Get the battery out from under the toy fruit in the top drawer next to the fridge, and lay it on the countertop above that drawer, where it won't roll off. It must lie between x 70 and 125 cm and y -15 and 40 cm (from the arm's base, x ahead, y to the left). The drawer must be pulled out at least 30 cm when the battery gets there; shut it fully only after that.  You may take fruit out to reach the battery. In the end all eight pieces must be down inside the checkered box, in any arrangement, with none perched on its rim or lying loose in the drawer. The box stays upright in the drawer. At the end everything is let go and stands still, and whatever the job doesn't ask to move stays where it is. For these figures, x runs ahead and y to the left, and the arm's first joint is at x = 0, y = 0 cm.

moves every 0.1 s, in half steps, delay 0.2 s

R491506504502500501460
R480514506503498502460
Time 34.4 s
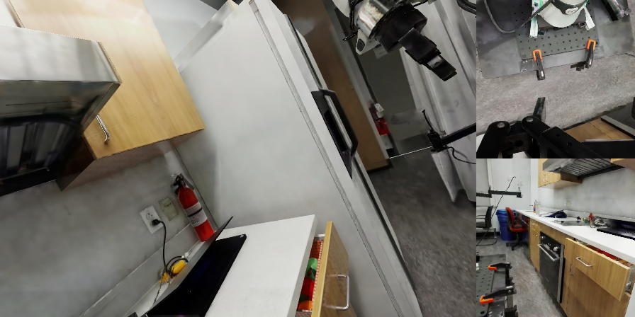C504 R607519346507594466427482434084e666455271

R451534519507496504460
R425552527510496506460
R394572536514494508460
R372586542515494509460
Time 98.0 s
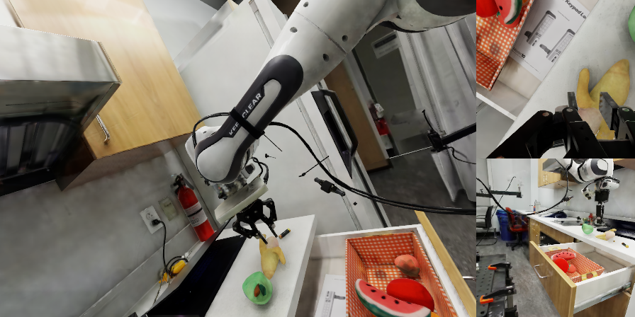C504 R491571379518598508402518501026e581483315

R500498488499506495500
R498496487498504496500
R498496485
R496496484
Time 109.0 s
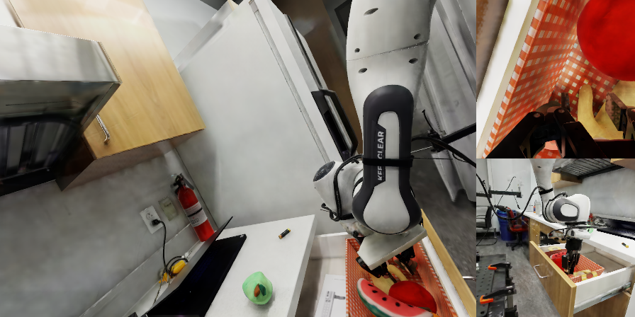C504 R557621370520598501402520508048e598468313

R488298516502496497525
R488300516502496497516
R484306514502498497507
R455340512503496499500
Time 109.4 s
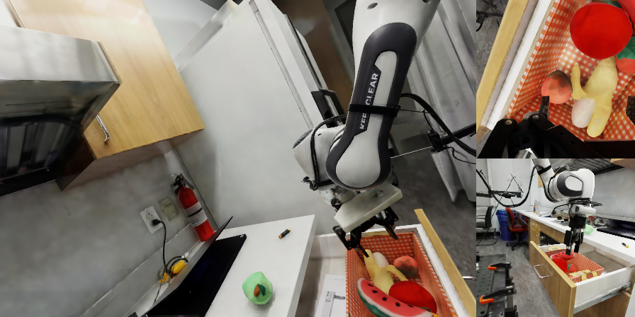C504 R553595369519598501402519506083e610459307

R428372510502492504500
R385420508503488507500
R352458501501484510500
R326484497497482512500
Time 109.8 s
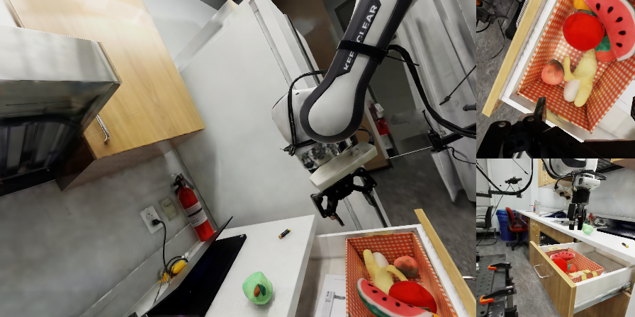C504 R545573368514599502401514503083e619454302

R311500500497482512500
R301506508497480512500
R296508512498480515500
R293508513500480516500
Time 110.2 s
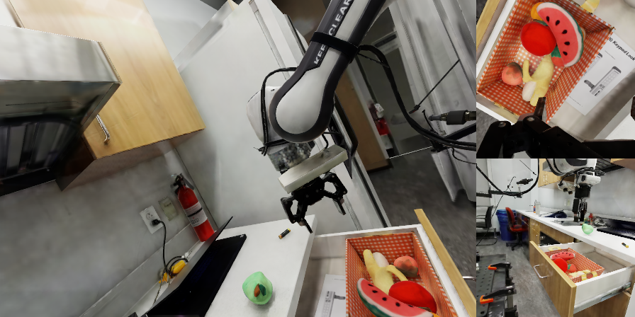C504 R521570363505600501400505495083e611458303

R292508512499480518500
R305508513500480516500
R318508514500482516500
R357510516501486510500
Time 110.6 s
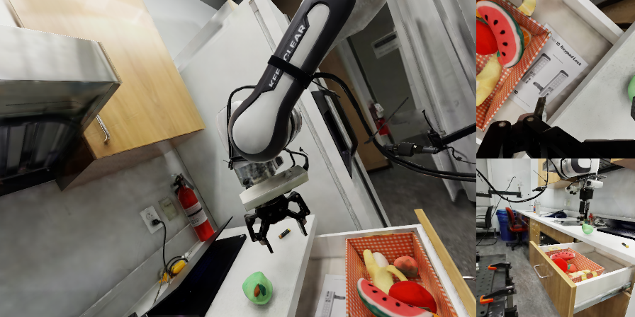C504 R495570361495600500401495486083e598465306

R391508518500488507500
R429508520501492503500
R455504520500494500500
R472502518
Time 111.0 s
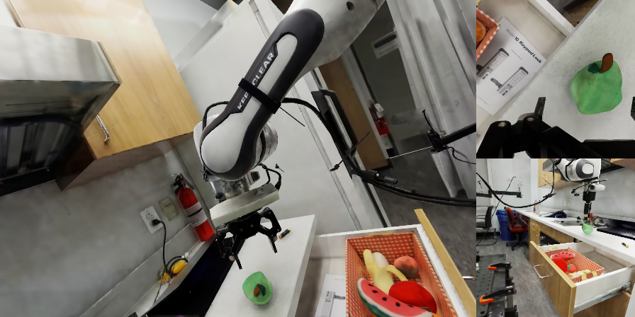C504 R478571360489599499402489482083e589472308

R482502515
R484502514
R487502513
R487502513
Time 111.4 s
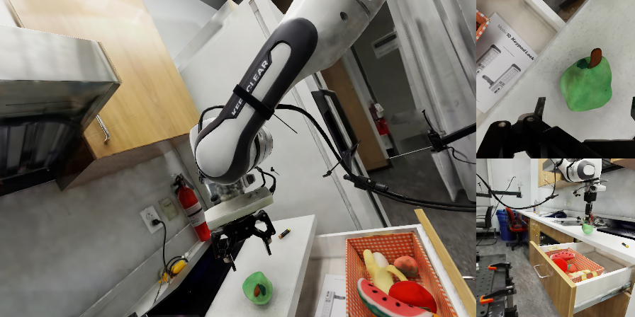C504 R477571361488599500402488481083e587474309

R488504512
R488504512
R487504511
R487504511
R487504511
R487504511
R487504511
R486502512
R486496512
R489492510
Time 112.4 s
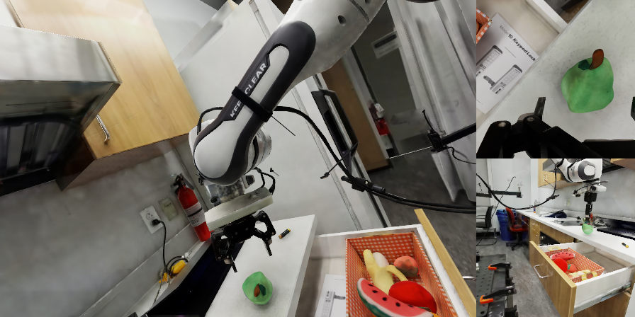C504 R476572361490599499403490480083e586475309

R491490506
R494488506
R494488506
R495488504
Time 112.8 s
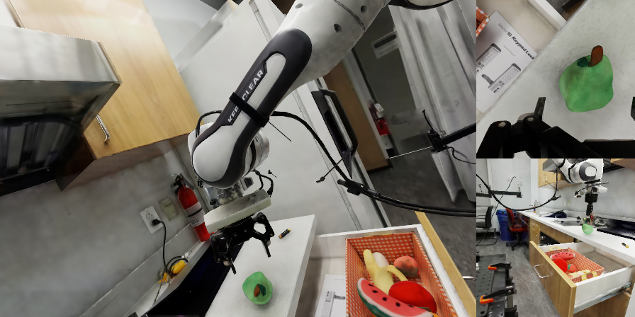C504 R476572362490600499403490480083e585476310

R495488504
R495488504
R495488504
R495488504
R495490504
R498494503
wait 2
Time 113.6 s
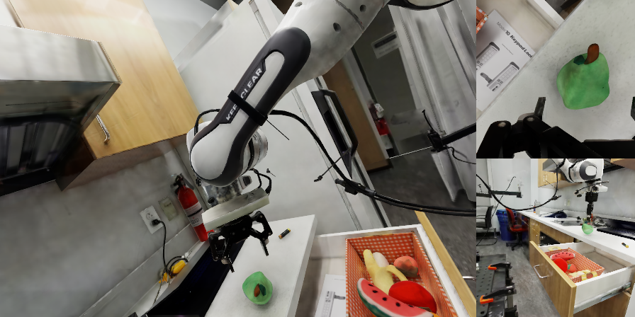C504 R475571362489599499403489480083e585476310

hold
R497510505500508500500
R490520508500516500500
R485542510502518501500
R479562508503516499500
R477574507503512502500
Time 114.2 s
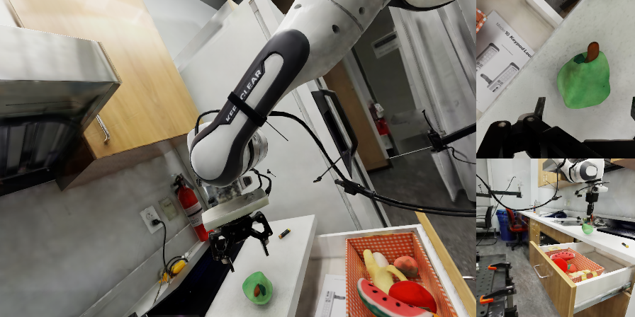C504 R475573363490599498402490483083e584478310

R476578504503510502500
R479568504503508502500
R482556503505506503500
R483542501504506505500
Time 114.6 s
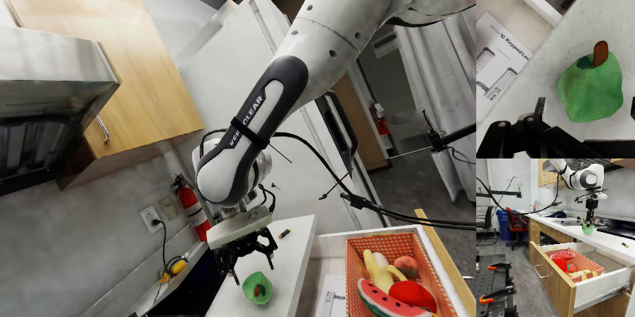C504 R474584363491600498401491486083e581482311

R484534500504506505500
R487522499502504504500
R488510497502504504500
R488504497502504504460
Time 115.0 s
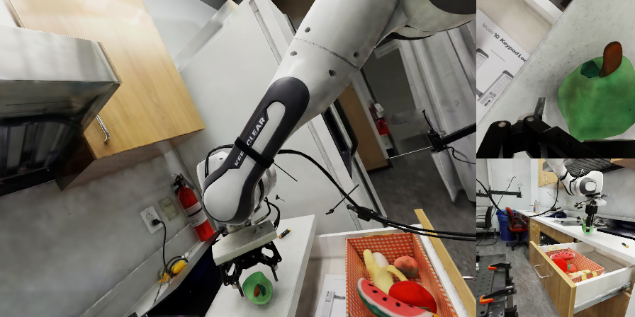C504 R473591364491600499401491487083e579485312

R487498499504504505460
R489498498504504505460
R489500498502504504460
R492500498503504502460
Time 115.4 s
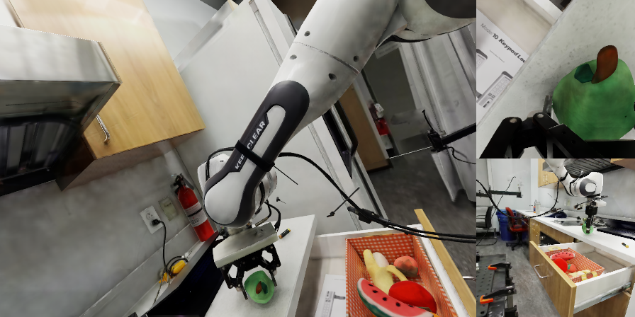C504 R473591364491600499401491487060e578485312

R492500498503504502460
R492500498503504502460
R492500498503504502460
R492500498
